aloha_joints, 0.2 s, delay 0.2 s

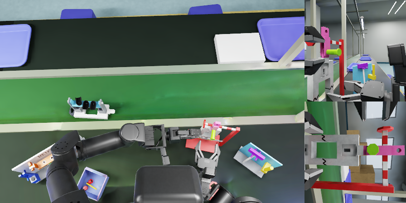R joints 23 -36 41 -100 -10 -32 -58, 323 -220 136, 98 -20 -2, -20 -98 -1, 71. L joints -49 32 -87 -97 -44 -16 16, 341 -150 251, 8 -100 0, 1 0 -100, 33. Camera 76 23 1252, 38 2 -92, 1 -100 -2
[-0.858, 0.564, -1.516, -1.688, -0.765, -0.281, 0.276, 0.31, 0.395, -0.620, 0.720, -1.737, -0.176, -0.558, -1.009, 0.67]

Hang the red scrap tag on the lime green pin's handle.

[-0.888, 0.709, -1.475, -1.837, -0.708, -0.312, 0.233, 0.32, 0.545, -0.723, 0.735, -1.903, -0.228, -0.490, -1.051, 0.66]
